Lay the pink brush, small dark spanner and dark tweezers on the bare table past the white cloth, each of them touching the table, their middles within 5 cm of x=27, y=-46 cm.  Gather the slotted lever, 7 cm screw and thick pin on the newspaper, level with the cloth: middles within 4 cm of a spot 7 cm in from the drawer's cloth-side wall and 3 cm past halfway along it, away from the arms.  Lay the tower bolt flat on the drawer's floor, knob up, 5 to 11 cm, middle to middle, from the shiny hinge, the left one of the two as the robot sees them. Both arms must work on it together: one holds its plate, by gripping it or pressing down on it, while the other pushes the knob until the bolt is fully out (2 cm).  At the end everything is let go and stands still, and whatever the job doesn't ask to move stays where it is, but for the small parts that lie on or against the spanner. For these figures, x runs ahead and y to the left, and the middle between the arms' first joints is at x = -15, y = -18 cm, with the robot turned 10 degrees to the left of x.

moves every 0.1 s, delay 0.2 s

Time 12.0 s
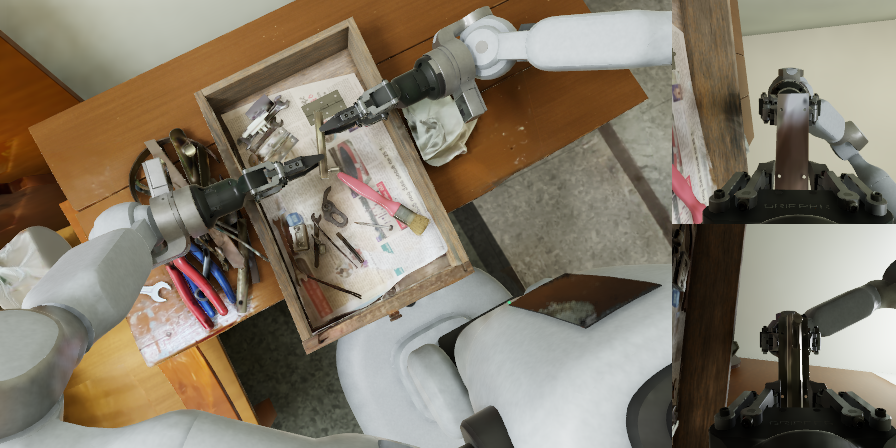C580 R494678319413493451510401495024e637641338 L493680311591507541510401494032e430602233

R499500499500500500485
R499500499500500500486
R499500499500500500486e497495503
Re497495503
hold
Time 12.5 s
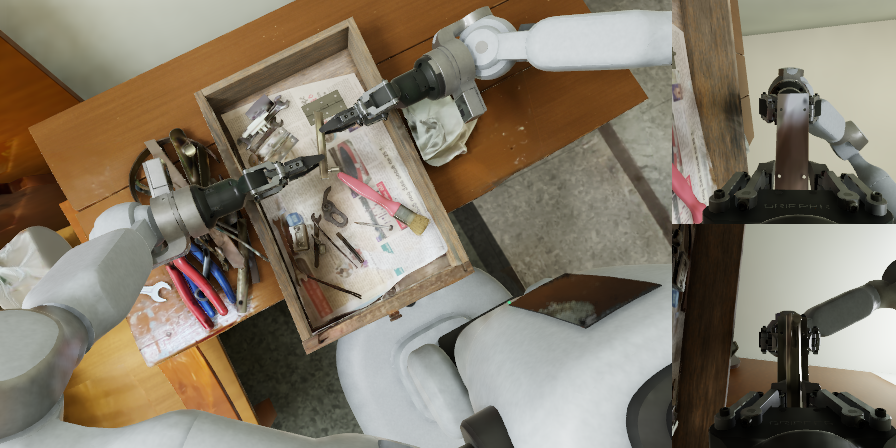C580 R494678319413493451510401495015e637640338 L493680311591507541510401494032e430602233

hold
hold
L500499499500500500515
L500499499500500500515
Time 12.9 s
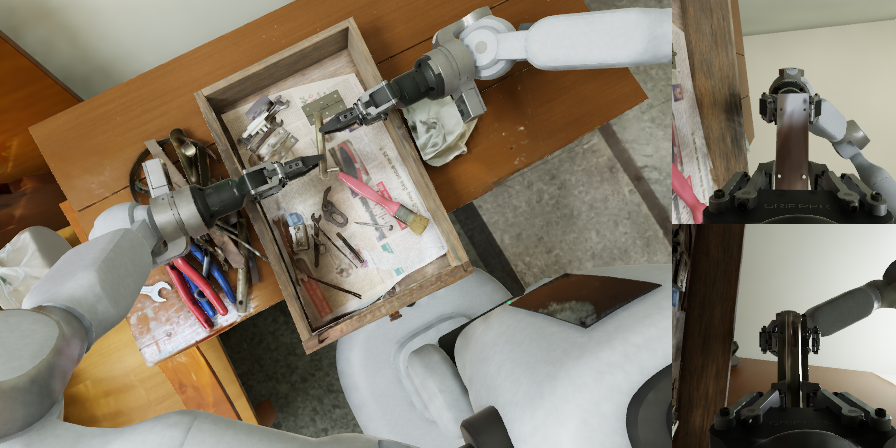C580 R494678319413493451510401495015e637639339 L493680311591507541511401494032e430602233

L499499499500500500512
L496502499
L486501495
Re498493504 L476501491500500502500
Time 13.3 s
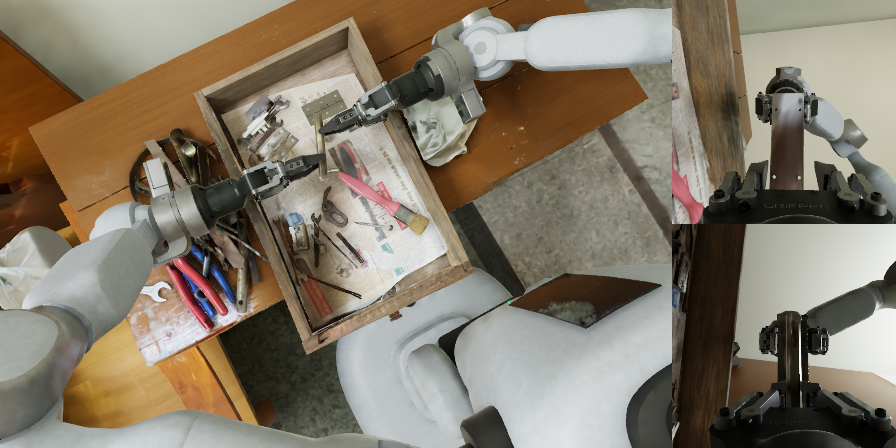C580 R494679319413494451510401495015e637639339 L493679310591506540510401493045e430602233

R499503500498502493490e503486505 L474503491501501510500
R498508499497504485490 L477503492502502518500
R499507497496505483490 L481502493503502520500
R499505496496504483490 L484504490503502519500
